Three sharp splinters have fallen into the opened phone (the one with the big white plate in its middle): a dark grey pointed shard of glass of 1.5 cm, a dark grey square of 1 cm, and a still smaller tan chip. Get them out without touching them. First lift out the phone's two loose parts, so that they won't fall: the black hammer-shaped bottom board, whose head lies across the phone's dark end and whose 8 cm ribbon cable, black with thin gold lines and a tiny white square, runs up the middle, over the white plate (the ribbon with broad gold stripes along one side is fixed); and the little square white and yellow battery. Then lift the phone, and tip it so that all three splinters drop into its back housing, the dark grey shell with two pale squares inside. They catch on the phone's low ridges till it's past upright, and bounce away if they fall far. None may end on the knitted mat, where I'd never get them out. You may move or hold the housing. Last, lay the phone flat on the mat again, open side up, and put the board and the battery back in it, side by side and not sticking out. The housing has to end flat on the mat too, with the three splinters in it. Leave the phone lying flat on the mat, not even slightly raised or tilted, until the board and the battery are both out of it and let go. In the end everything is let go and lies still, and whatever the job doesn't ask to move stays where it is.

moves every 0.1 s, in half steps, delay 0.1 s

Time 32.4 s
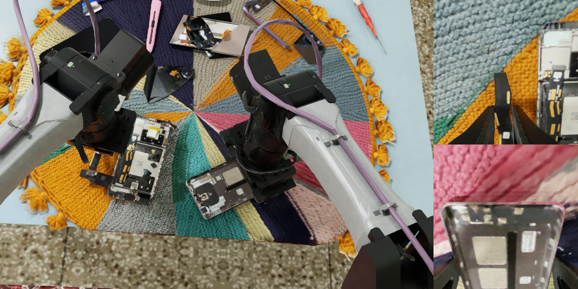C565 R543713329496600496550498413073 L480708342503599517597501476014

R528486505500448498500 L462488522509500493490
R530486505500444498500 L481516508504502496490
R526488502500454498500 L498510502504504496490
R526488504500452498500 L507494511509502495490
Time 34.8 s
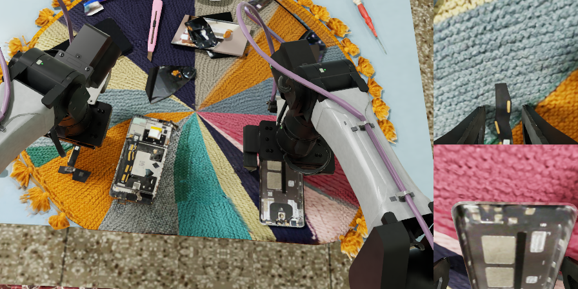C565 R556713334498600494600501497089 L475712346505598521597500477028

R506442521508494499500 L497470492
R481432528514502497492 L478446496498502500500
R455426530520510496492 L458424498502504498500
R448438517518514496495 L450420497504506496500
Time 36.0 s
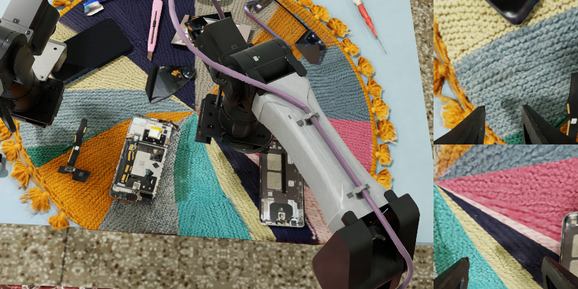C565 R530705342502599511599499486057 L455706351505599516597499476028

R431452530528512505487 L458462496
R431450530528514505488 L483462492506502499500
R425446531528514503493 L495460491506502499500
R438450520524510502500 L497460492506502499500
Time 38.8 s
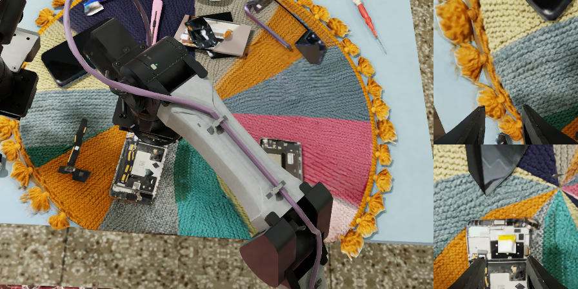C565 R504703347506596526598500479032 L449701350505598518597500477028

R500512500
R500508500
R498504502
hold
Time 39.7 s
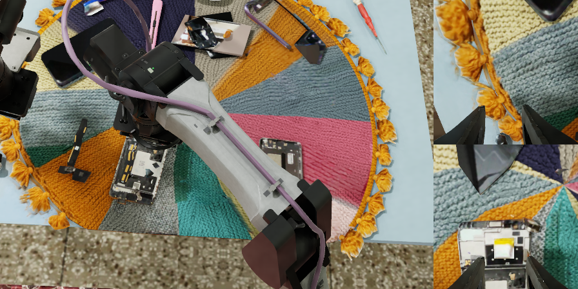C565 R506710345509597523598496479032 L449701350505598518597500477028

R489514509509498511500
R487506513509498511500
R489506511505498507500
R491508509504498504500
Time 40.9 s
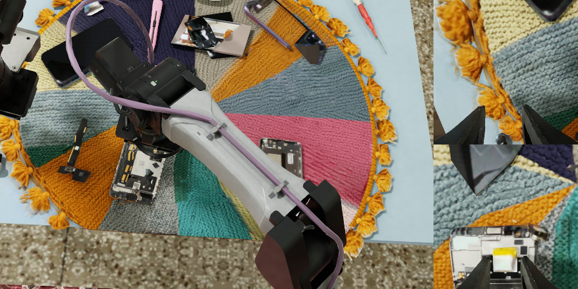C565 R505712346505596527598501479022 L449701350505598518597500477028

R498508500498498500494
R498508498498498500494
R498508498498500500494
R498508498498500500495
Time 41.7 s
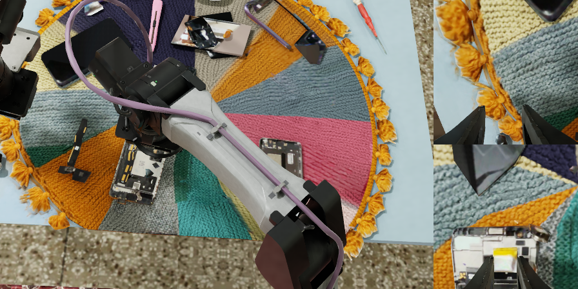C565 R504712346504596526598502481017 L449701350505598518597500477028

R516418496506502505500
R546430478508502503500
R570440466510504503500
R565452470508504503500
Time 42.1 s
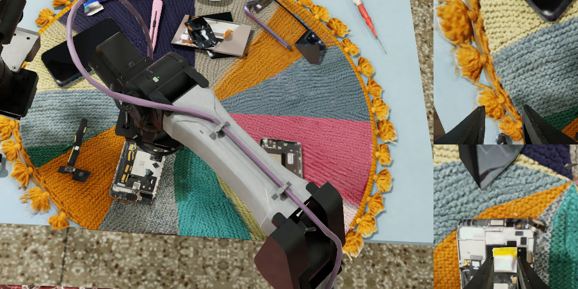C565 R508708342504597525598501481017 L449701350505598518597500477028

R560462478510504503500
R552478483512504503500
R544516476504502498500
R528530483500502496500
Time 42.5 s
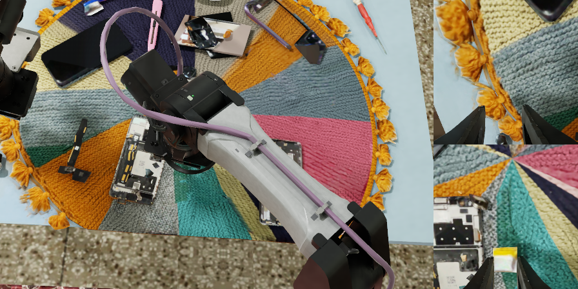C565 R519709335507597523598498479017 L449701350505598518597500477028

R506520503
R499510510506500501500
R499500512508500503500
R499502508
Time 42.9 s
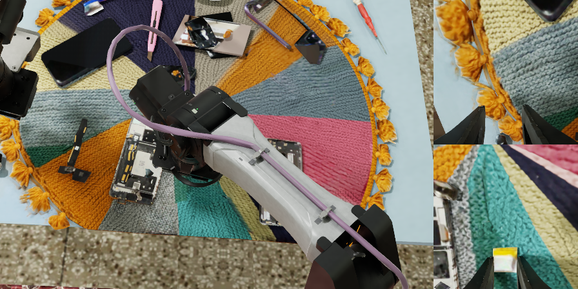C565 R519713335507597523598498479017 L449701350505598518597500477028

R501502508
R501502508
R501502508502502498514
R501502508502502498512
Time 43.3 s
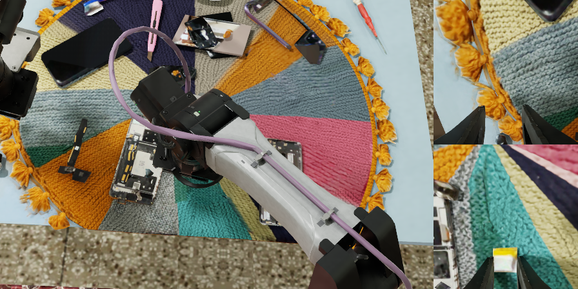C565 R519713335506597524598499479022 L449701350505598518597500477028

R499502508502502498507
R499504506
R502502504
R502502504
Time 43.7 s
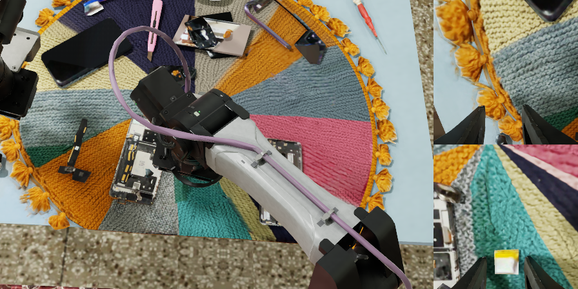C565 R519713335506597524598499479030 L449701350505598518597500477028

R502490502
R504476502
R498462504
R493448505504502498500
R476436498522506500528
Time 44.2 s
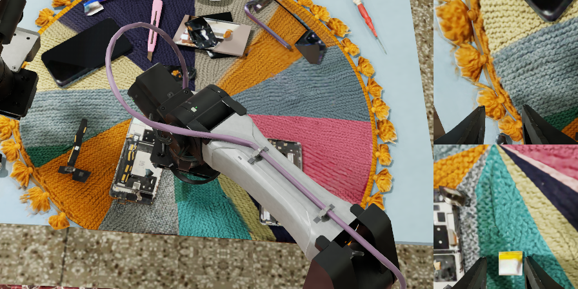C565 R518711337506597524598499479029 L449701350505598518597500477028

R461432490538510500528
R444454479543510496540
R440468480540510498528
R453478489536510497516
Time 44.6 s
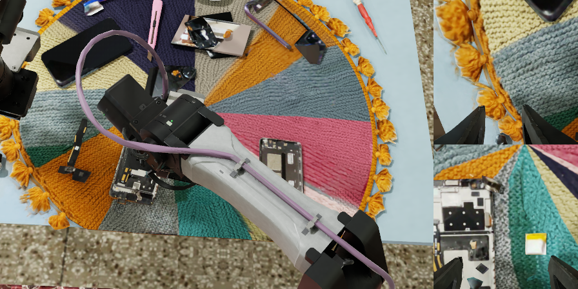C565 R508708333509593537598499479082 L449701350505598518597500477028

R478480504528512499500
R484488502522510498506
R486492497518506498506
R483492490516502498500
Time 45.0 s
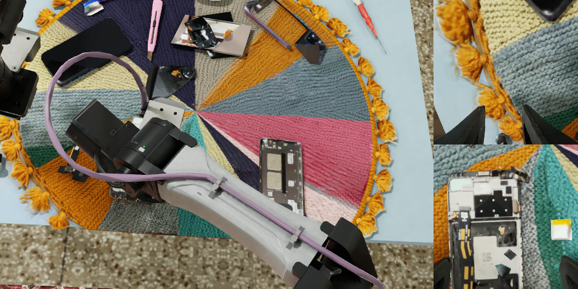C565 R504708333511588546597500476089 L449701350505598518597500477028

R481490486512500499500
R485490491512500499500
R489490493510502499500
R489490493510502499500
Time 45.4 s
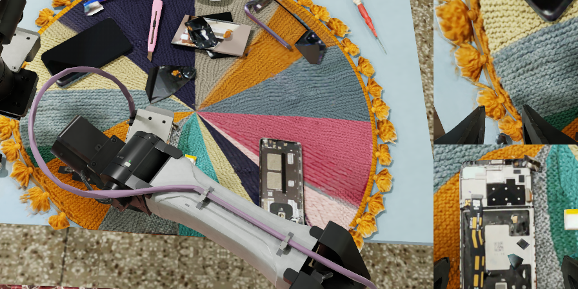C565 R501709330511587548598500478089 L449701350505598518597500477028

R489490493510502499500
R491486493510500501500
R494484497510502501500
R498482500510502501500
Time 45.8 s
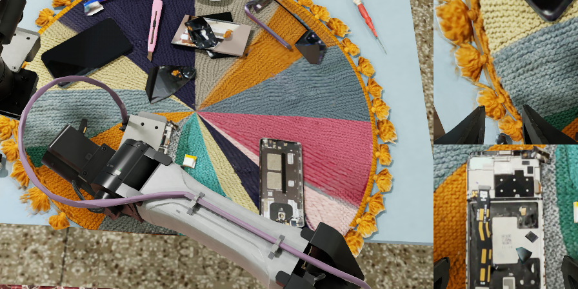C565 R499710329511586550598500479089 L449701350505598518597500477028

R502482500508502501500
R502484500508502501500
R504484498506502501500
R504484498506502501500
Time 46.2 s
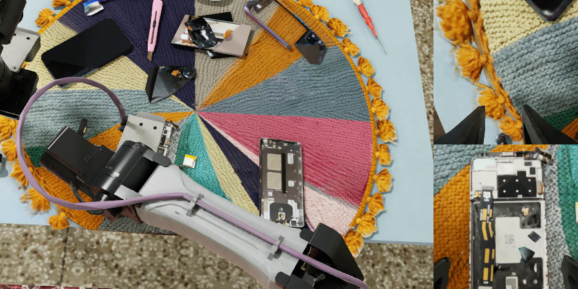C565 R498709329511585551598500479089 L449701350505598518597500477028

R504484498
R504486498
R504486498
R502488498
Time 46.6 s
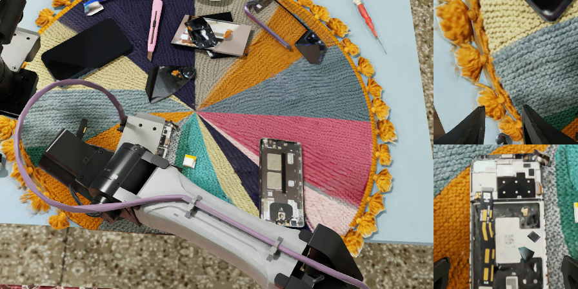C565 R498709329512585552598500478089 L449701350505598518597500477028

R502488500
R500488500
R500492500
R500496500
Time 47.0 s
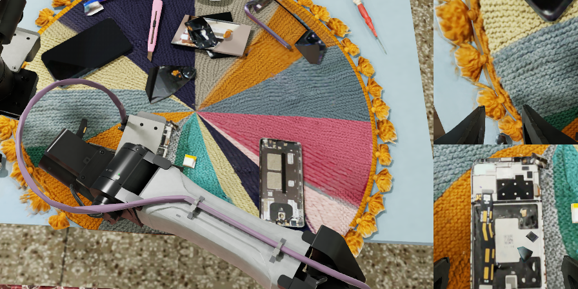C565 R499708329511584553598501478089 L449701350505598518597500477028

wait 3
R500528500496500498500
R502554502494500495500
R502554502494500495500
R500542504
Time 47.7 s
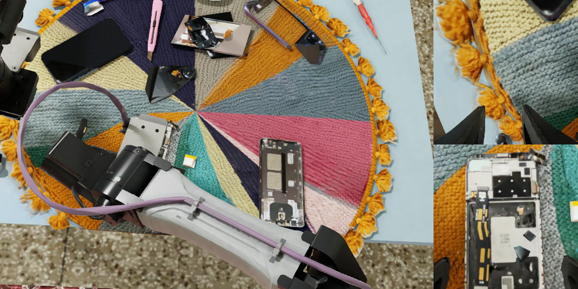C565 R500711328513585552598499478089 L449701350505598518597500477029

R495530506
R496530504
R496522502
R496514498498498500500
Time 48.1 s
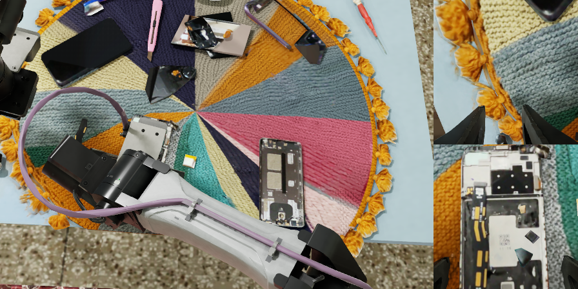C565 R499712329512584553598500478089 L449701350505598518597500477029

R498514498496498498472
R500516500496500498472
R500516498496500498484
R500514498496500498492
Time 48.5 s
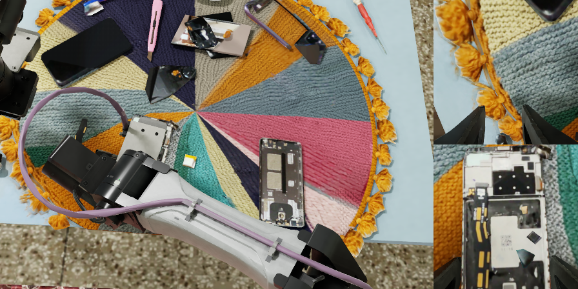C565 R499712329511584553598500478070 L449701350505598518597500477029

R500514500496500498492
R500514500496500500492
R498508500
R498500500
R500472498
R500444498500500502490
R521432490501518506490
R546432482501534508490
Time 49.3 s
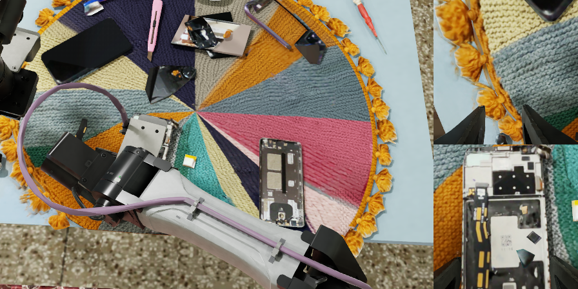C565 R499708329511584552597501477070 L449701350505598518597500477029

R571442473499546508490
R581440470501552508490
R581448468501552508490
R584462466501554506490
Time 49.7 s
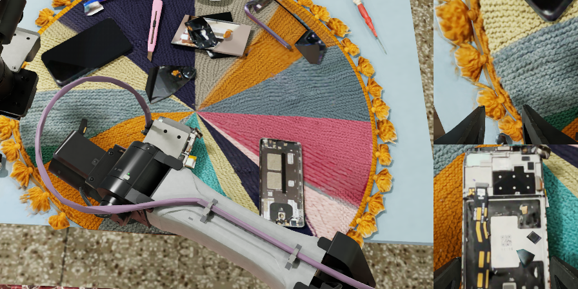C565 R508703324520586547590503457070 L449701350505598518597500477029

R584474466499554506490
R586486462498552504490
R586490462498552502490
R578490463498548504490
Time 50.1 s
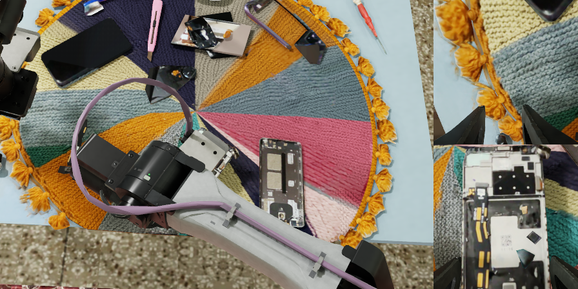C565 R518701319528586542577505437070 L449701350505598518597500477029

R561488470498538502490
R555488473498532502490
R548490477496528502490
R546492478496524500490
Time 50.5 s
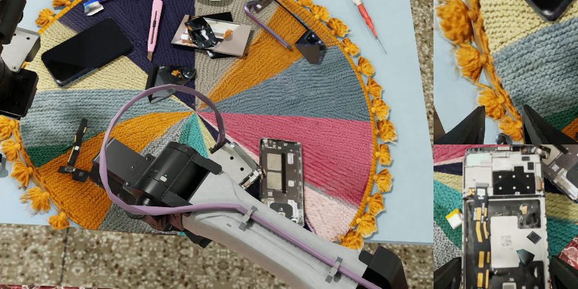C565 R525700316533587537566506425070 L449701350505598518597500477029

R542492480496522500490
R538492480496518498490
R532492483496514498490
R532494485496512496490
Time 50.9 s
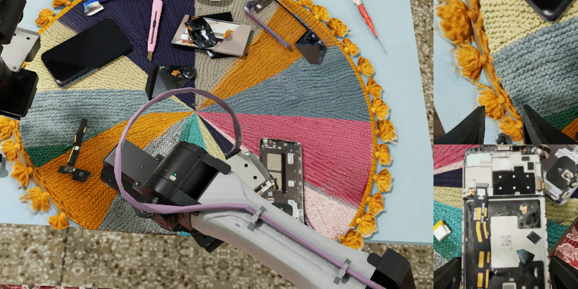C565 R528700314535587533559507420070 L449701350505598518597500477029

R531498487494510495490
R534502485495510493490
R529500487495508493490
R523494488496506496490
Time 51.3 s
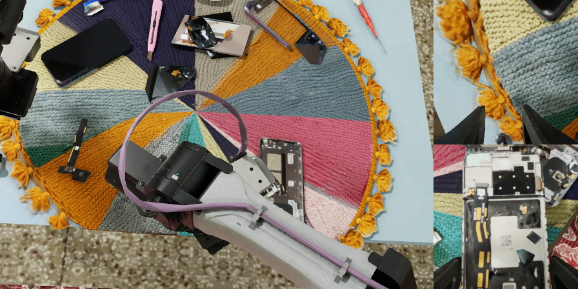C565 R530702314538587531557505418070 L449701350505598518597500477029

R519490490496504496490
R519490490496504496490
R519490490496502496490
R519490492
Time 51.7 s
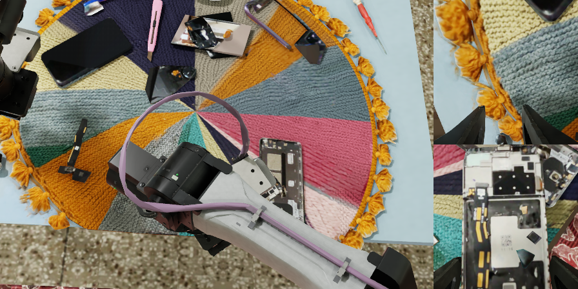C565 R531702313538587531556504417070 L449701350505598518597500477029

R517492492
R513494495
R506498497
hold
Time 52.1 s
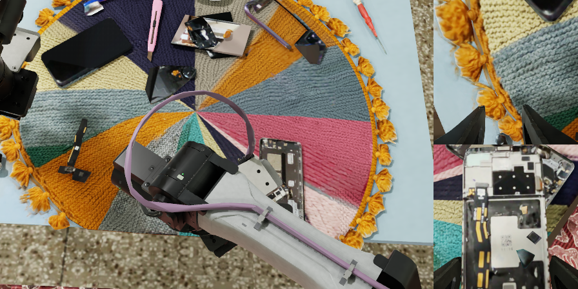C565 R533700312540587530556503417070 L449701350505598518597500477029

hold
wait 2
R494500499489502507490
R490496499481506514490
R483488506473510526490
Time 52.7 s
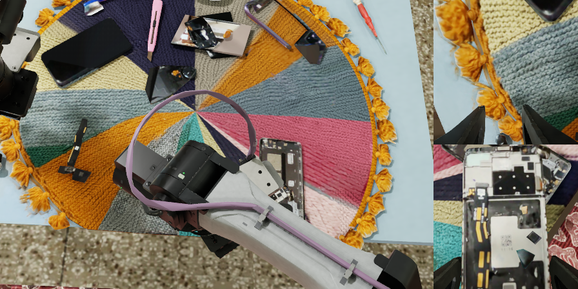C565 R533700312538589525553501415070 L449701350505598518597500477029

R475482514471512533490
R474484518470512537490
R478488516470512535490
R485490515472514536490
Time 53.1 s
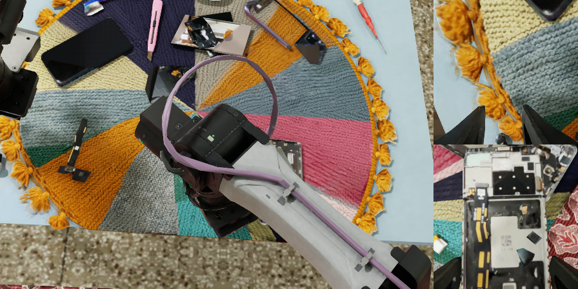C565 R531696316522597513543502410070 L449701350505598518597500477029

R487488515474516536490
R488488517476518536490
R488488519476518538490
R490490519476520538490
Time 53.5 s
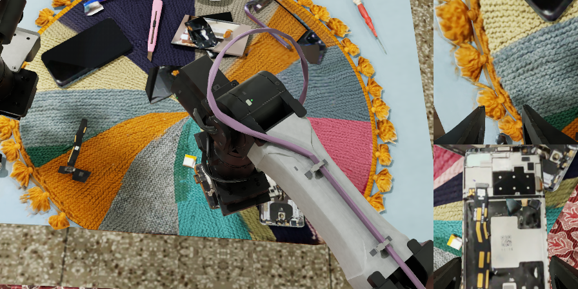C565 R532694321505600503530502405070 L449701350505598518597500477029

R492492517476520536490
R494482516480518538490
R495472514484516541490
R499468512488516545490
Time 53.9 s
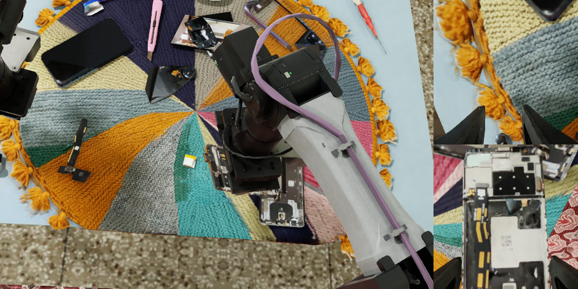C565 R534691325487599496516498401070 L449701350505598518597500477029

R501466512492516545490
R503466510495514550490
R501464510501510552490
R503464512505508555490
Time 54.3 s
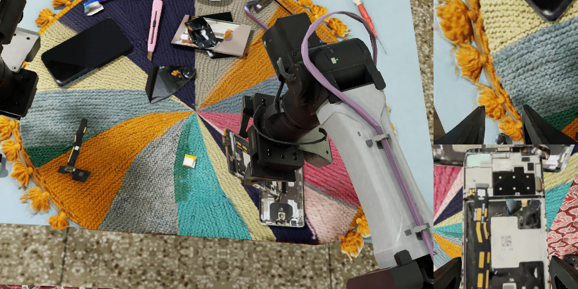C565 R538688327468594493503494400070 L449701350505598518597500477029

R500464520509508555490
R502466522511506555490
R502468522513506555490
R504468522515506552490
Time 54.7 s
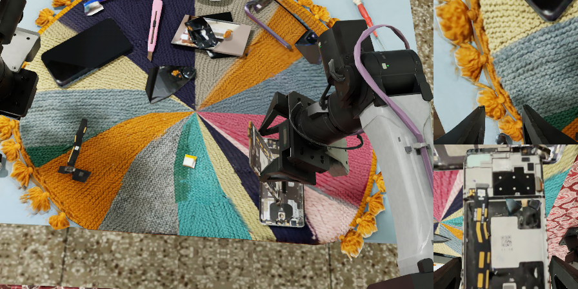C565 R543686328447585497494492401070 L449701350505598518597500477029

R504468520517506550490
R502468520520504546490
R502470518520504544490
R500472518522504542490
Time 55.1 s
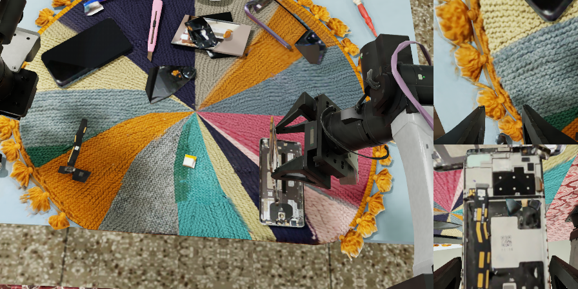C565 R548684329433574502487491401070 L449701350505598518597500477029

R502474516522504542490
R504474516524504542490
R506472517524504542490
R507472515526504541490
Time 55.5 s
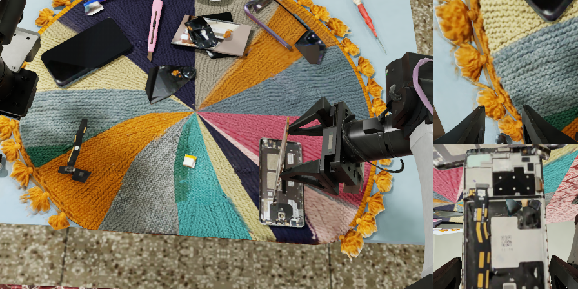C565 R551684329423563509482491402070 L449701350505598518597500477029

R507472513526504541490
R507472511526504541490
R509474511526506541490
R511478511524508541490
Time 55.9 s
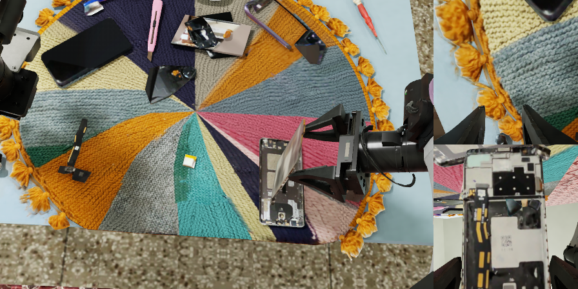C565 R555684328415550515477491403070 L449701350505598518597500477029

R511482511522508538490
R505478513523504530490
R505480513521504528490
R503486512515504528490
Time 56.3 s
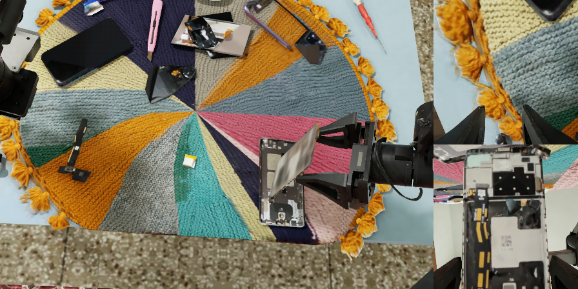C565 R557684328410539521475494403070 L449701350505598518597500477029

R507494511511506527490
R507496513509506527490
R505494511508506525490
R505494507508506523490
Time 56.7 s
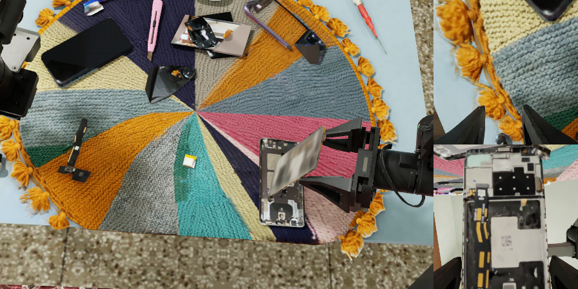C565 R559686328408532524473493404070 L449701350505598518597500477029

R503492506506506519490
R501490510506504517490
R499488512507504515490
R497488514507504513490
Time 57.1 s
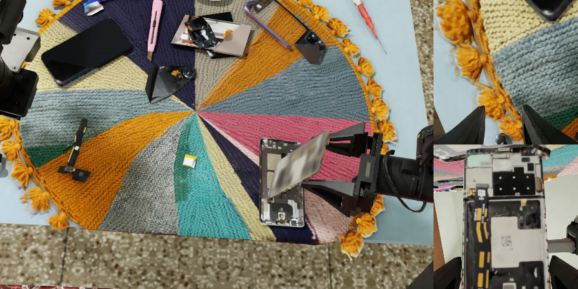C565 R559686327408530525472493404070 L449701350505598518597500477029

R497488514507504513490
R499488514507504513490
R499488514505504511490
R499492510505502509490
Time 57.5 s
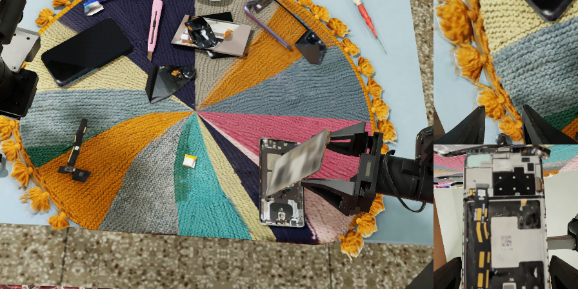C565 R559685327407526526471492405070 L449701350505598518597500477029

R499496506
R500498504
hold
hold
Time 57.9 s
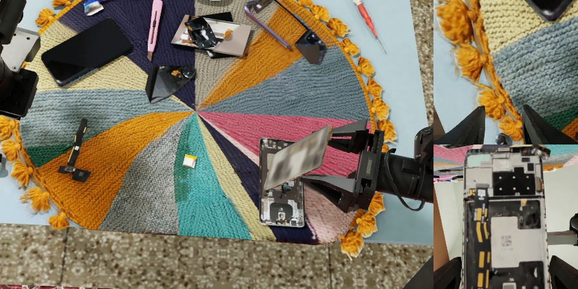C565 R559685328407523527471494405070 L449701350505598518597500477029

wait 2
R504500504504502500490
R507500511512504505490
R507498511514504505490
R509500511513504507490
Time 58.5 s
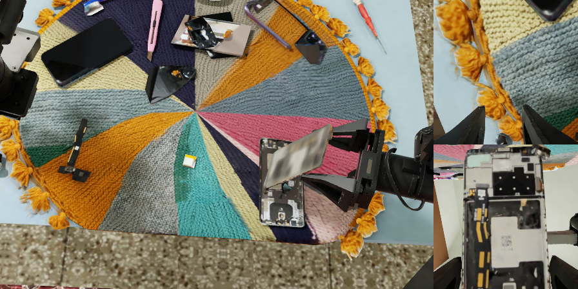C565 R559685329406521529470496405070 L449701350505598518597500477029

R507500509515506508490
R507500509515506508490
R507498507515506508490
R506496505516506506490
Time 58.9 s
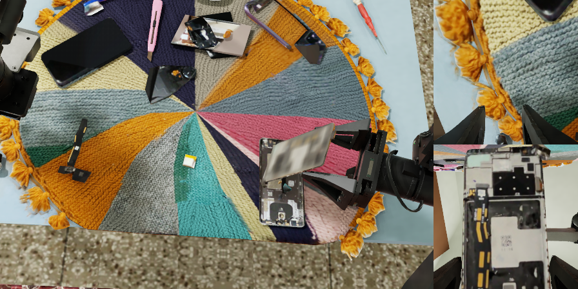C565 R560685330406515532468501405070 L449701350505598518597500477029

R502498500512504505490
R500500498506504505490
R500496498506502503490
hold
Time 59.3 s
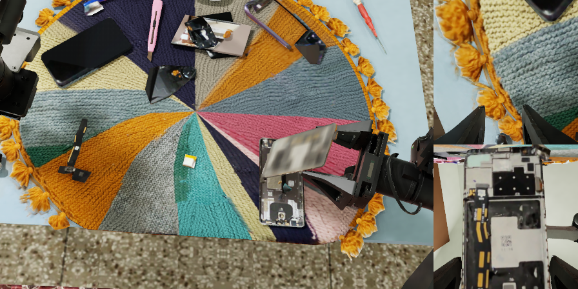C565 R560685330406512533467503406070 L449701350505598518597500477029

R502496498
R502496498
hold
hold
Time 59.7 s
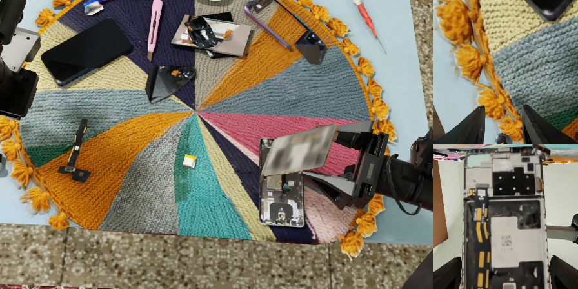C565 R560685330407511534467505406070 L449701350505598518597500477029

hold
hold
hold
hold
